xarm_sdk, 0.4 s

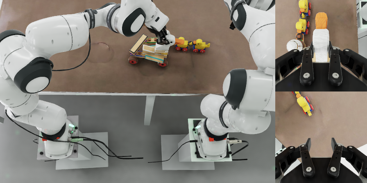R 444 -478 218, 1 0 -100, 84 -55 0, 55. L 361 -151 202, -2 -48 -88, -100 2 1, 32. Camera -275 -21 1153, 36 0 -93, 1 -100 0
right.set_servo_cartesian([443.7, -478.0, 218.2, 179.8, -0.4, 56.9])
right.set_gripper_position(538)
left.set_servo_cartesian([361.3, -151.4, 202.0, 179.4, -28.8, -90.6])
left.set_gripper_position(313)

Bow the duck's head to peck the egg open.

right.set_servo_cartesian([443.9, -478.1, 218.3, 179.8, -0.4, 56.9])
right.set_gripper_position(544)
left.set_servo_cartesian([359.6, -155.0, 201.7, 179.8, -27.3, -72.4])
left.set_gripper_position(0)
